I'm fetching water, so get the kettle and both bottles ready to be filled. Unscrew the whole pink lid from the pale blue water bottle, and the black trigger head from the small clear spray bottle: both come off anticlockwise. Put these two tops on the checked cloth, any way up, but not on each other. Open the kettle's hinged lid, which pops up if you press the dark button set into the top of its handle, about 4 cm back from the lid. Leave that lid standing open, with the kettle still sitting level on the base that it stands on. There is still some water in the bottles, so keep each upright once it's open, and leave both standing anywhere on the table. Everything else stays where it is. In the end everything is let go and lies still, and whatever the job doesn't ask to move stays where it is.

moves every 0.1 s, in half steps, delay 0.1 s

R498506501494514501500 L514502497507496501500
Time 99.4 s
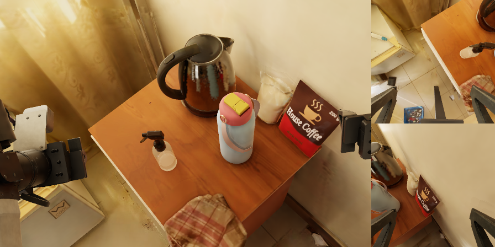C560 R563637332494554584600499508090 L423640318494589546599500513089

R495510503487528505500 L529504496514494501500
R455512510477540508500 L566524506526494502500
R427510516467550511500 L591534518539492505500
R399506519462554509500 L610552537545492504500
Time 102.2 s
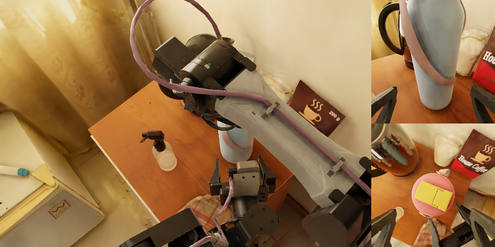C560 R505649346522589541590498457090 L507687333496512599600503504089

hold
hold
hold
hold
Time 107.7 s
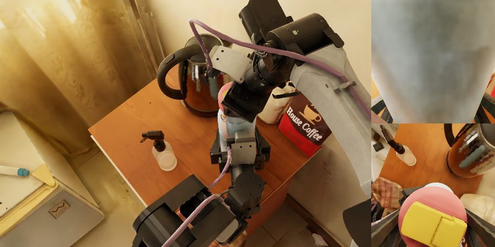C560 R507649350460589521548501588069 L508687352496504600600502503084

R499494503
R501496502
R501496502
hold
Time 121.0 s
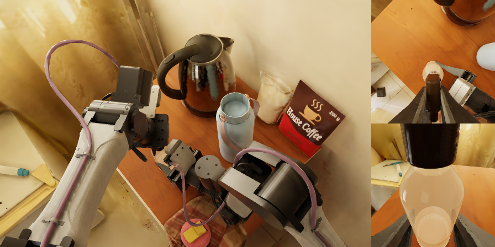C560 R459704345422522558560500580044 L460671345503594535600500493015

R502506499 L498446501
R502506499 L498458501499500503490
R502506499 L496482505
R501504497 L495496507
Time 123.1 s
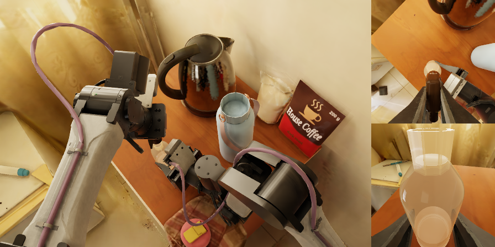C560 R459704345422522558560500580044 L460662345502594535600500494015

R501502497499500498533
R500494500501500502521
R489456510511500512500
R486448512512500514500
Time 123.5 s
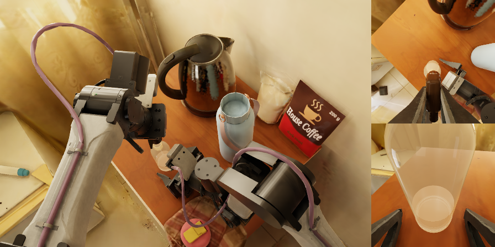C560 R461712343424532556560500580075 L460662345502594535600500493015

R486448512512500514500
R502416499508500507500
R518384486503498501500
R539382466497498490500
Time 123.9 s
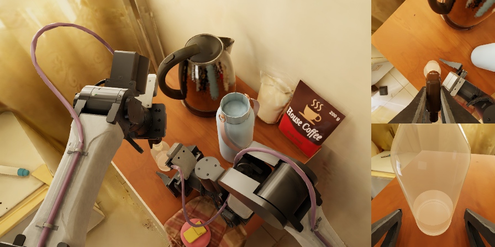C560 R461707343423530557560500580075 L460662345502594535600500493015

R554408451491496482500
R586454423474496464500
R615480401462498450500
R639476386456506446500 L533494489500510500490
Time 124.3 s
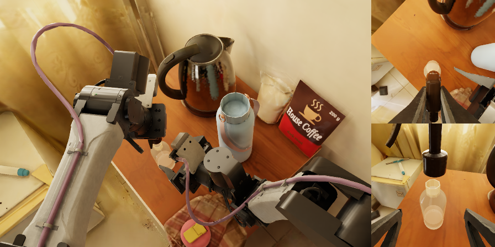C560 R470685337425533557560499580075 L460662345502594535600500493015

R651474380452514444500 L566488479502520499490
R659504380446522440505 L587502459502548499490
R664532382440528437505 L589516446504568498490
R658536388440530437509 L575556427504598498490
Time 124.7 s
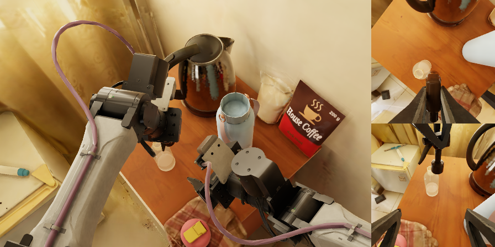C560 R490670322435552556565500576079 L470664342506594534598501479015

R652526389441530440507 L571580420507620496490
R616520412454522452507 L569600416508636494490
R585514435467514463500 L576604421511644490490
R554518456478508475500 L574592422511638487490
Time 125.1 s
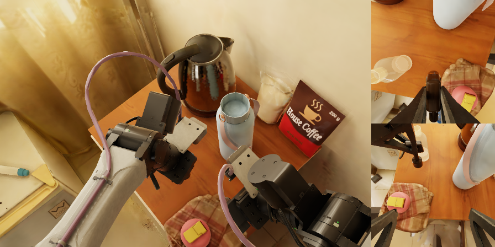C560 R507668310455575549575501567088 L477681327520596521573500431015

R533514472487504484500 L565580418512632485490
R518504482493502490500 L546554428510598485490
R510498488 L527536436504568486490
R504494491 L519518463502538487490
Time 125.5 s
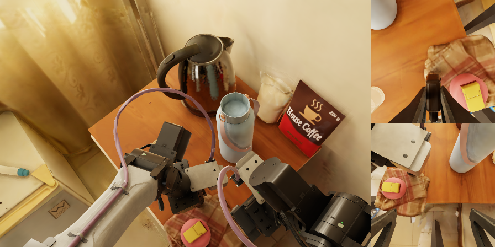C560 R512671306463582544577500564089 L483695314531595506524498403015

R503492492 L517508480503520489490
R502492495 L517498489502510490490
R503496496 L515496490500506491490
L514496488500504491490
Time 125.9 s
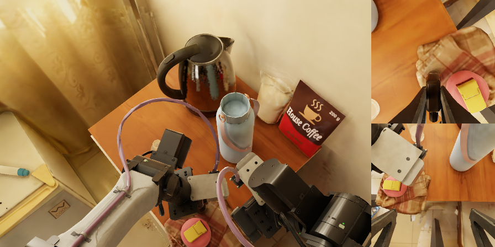C560 R512670305464582544576499564089 L483698312532595504513499401015

L512496489498504492490
L511496487498504492490
L511496487498504492490
L511496487498502492490
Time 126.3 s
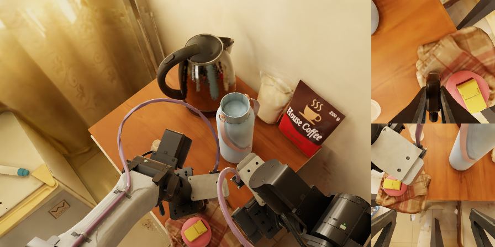C560 R513670305464583544577499564089 L484698312533594504513500401015

L510496488496502493490
L504496491
L502498495
hold
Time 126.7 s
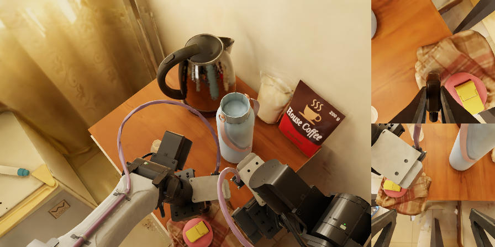C560 R513670305464583544577499564089 L485697311537593503511499401015

L496500497
L496500500
hold
hold
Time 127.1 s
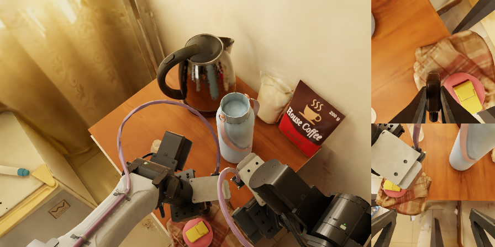C560 R513670305464583544577499564089 L485697311537593502511498401015

hold
hold
hold
L501498502501500502532
L501498502501500502532
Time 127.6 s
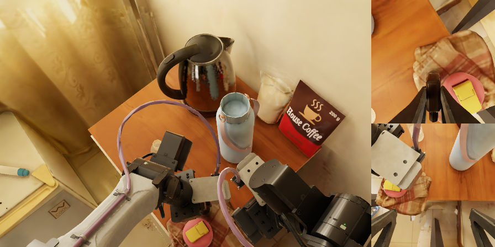C560 R513670305464583544577499564089 L485697310537593502511498401019

L499498503501500502521
L497498504
L497498504
L500498504
L495472498500500500500
L487444493
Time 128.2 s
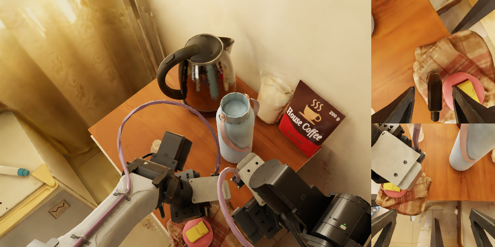C560 R513670305464582544577499564089 L485697310537593502511498401045

L485428524500490491500
L481428553499480485500
L473434595494464476488
L472438619490456469488
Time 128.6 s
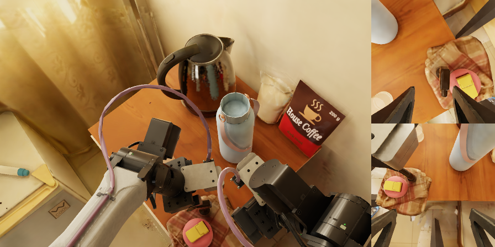C560 R513670305464582544577499564089 L483685317540591508518501402043

L472438635488450464486
L473434641488448461492
L473432643489448458488
L474432645490448455491
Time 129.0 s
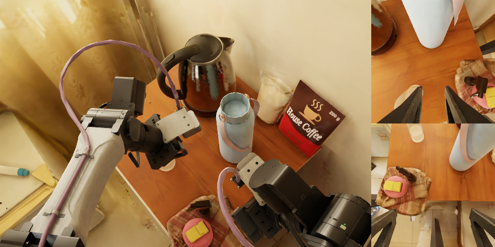C560 R513670305464582544577499564089 L476674341549585520542497410025

L472436644488446456488
L471438646488446456492
L470438645489448458492
L467442644491450457495
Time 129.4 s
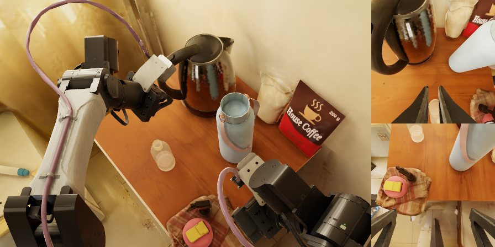C560 R513670305464582544577499564089 L470661366556575536564488424009

L475460611493462465493
L480478583493474474500
L493498542493486483500
L497508524493492488500
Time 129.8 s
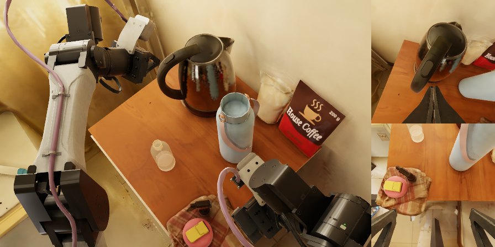C560 R513670305464582544577499564089 L465652383557567547575480437000

L498516510493496490500
L498516510495498494500
L498516510496498493500
L498516513497498495500
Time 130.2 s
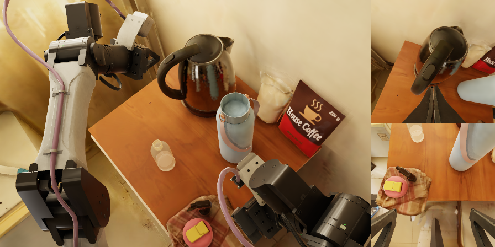C560 R513670305464582544577499564089 L465652384558567547576477439000

L498514513
L497512511
L497504508
L500494504
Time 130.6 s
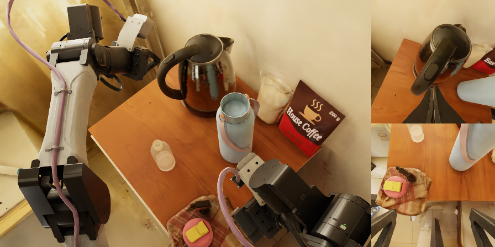C560 R513670305464582544577499564089 L465655385559567546576474441000

L501492502
L500494500
L502496499
L501496497
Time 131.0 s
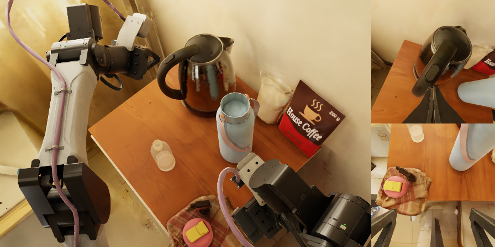C560 R513670305464582544577499564089 L465654386559566547576474441000

L501496497
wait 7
L507504505
L513508511
L524518524
L532530535500498500500
L531538533
L521550527
L505552518
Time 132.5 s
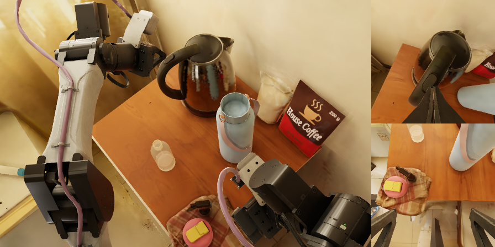C560 R513670305464582544577499564089 L469655388560564548575474440000

L494556510
L492550506
L495534507
L496526505
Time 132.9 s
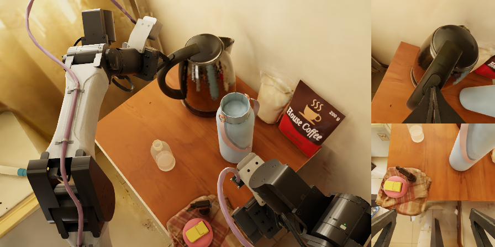C560 R513670305464582544577499564089 L470660389560564547575474440000

L496528502
L496528502496498505500
L496528500495498503500
L497528499493498504500
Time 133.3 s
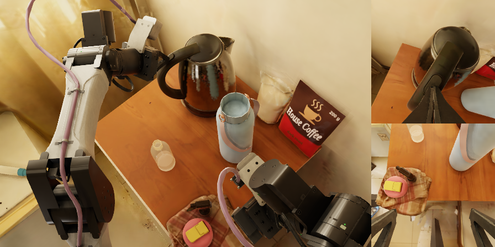C560 R513670305464582544577499564089 L469660389560563549575475439000

L497528499493498504500
L497528499493498504500
L497526499493498504500
L497526499493498504500
L496526497493498504500
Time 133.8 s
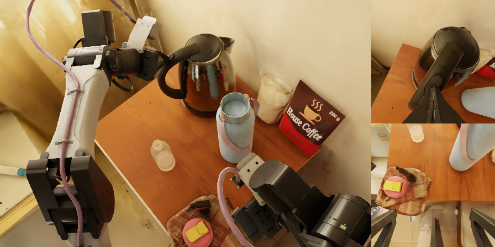C560 R513670305464582544577499564089 L469660389560563549575475439000

L495524498493498504500
L495524498495498503500
L496522497494498501500
L498520496494498501500
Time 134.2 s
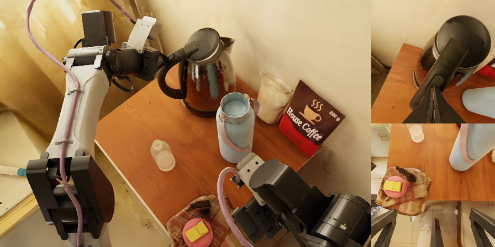C560 R513670305464582544577499564089 L469661390559564549576476440000

L500520496494500501500
L500520496494500501500
L500520496492500502500
L502520495492500502500
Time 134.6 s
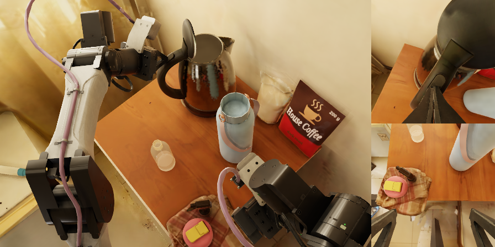C560 R513670305464582544577499564089 L468661390559563550576476440000

L502520495492500502500
L502520495492500502500
L502522495491500500500
L502520495492500502500
L496508488491500500500
L492496481489500501500
L484468465491502500518
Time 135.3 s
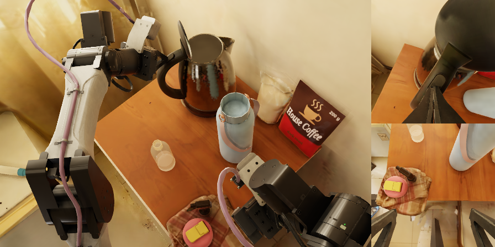C560 R513670305464582544577499564089 L468661390559564550576476440000

L478440450494504501518
L470414430504504498540
L462382414514504497540
L468370417522504495540
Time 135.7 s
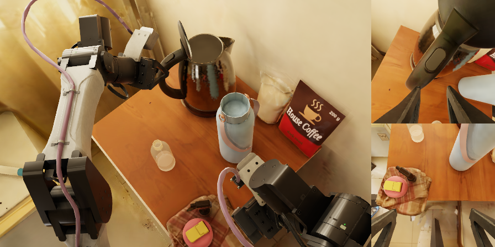C560 R513670305464582544576499564089 L464664381556572541578470445041

L478366432527504495539
L497392463526506493526
L506422481521508493509
L510436493520508492500
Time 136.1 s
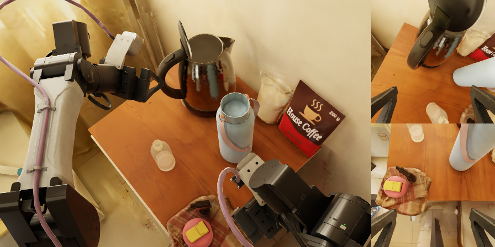C560 R513670305464582544576499564089 L459655372555572543579473446089

L510436497520508492500
L511432499522506491500
L509426500522506491500
L507430501523506492500
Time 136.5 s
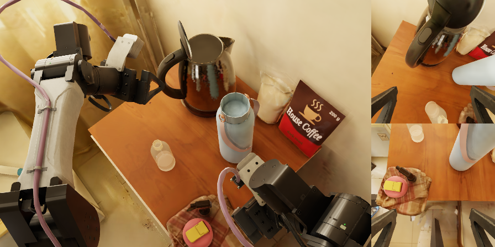C560 R513670305464582544576499564089 L460655371555571543579472445089

L505440502520506494500
L505460504514504497500
L504482507506502499500
L502498504
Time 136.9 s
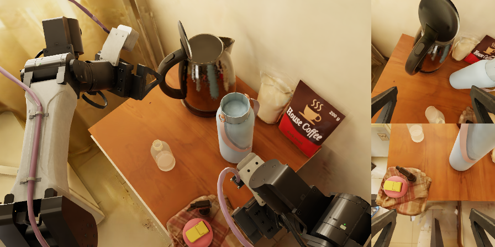C560 R513670305464582544576499564089 L460647371559566547576474441089

L499504503
L501506502
L501506502
L501508502
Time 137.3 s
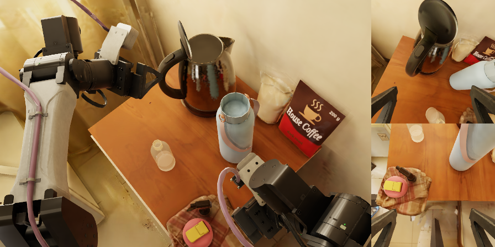C560 R513670305464582544576499564089 L461646371559565548576475440089

L500510500
L500510500
L500510500
L500510500
L500510500
L500510500
L500510500
L498510501
L498510501
L498508501
L500504500
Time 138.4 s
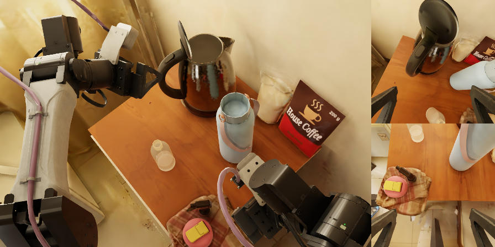C560 R513670305464582544576499564089 L460646371559565548576475441089

hold
hold
hold
hold
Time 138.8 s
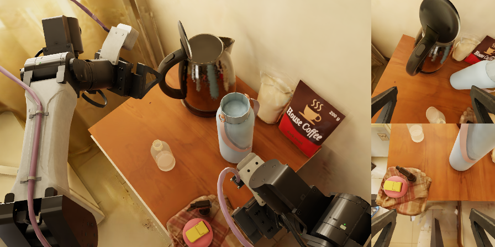C560 R513670305464582544576499564089 L460647371558566548577475441089

done
